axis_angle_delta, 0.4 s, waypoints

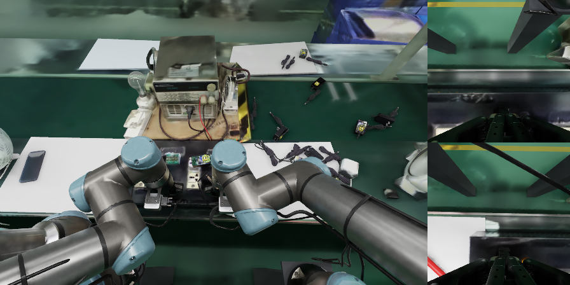R 270 -32 78, 0 0 -100, 0 100 0, 0. L 274 163 77, 0 1 -100, 1 100 1, 1. Camera 73 -3 755, 53 1 -85, 2 -100 0

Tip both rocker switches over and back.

right position: -0.1 -0.1 -0.4; rotation: -0.31 0.89 0.33 0.2; gripper: 0.0
left position: 0.0 0.0 0.0; rotation: -0.32 0.40 0.86 0.1; gripper: 0.0
